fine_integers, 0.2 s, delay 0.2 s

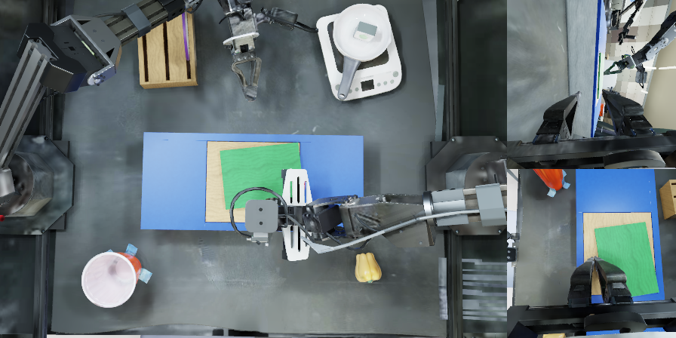R -52 -25 105, -1 58 -81, 100 1 0, 0. L 170 -1 101, -92 -26 -30, -29 -8 95, 40. Camera -17 -1 848, 6 -1 -100, 0 -100 1
-5228,-2477,10504,-18590,-18713,-5906,0,16985,-141,10058,15698,-11920,-8750,4005

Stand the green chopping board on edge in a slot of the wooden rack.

-1449,-2729,10174,-18806,-18594,-5880,0,16783,-286,10567,15566,-11947,-8704,4022
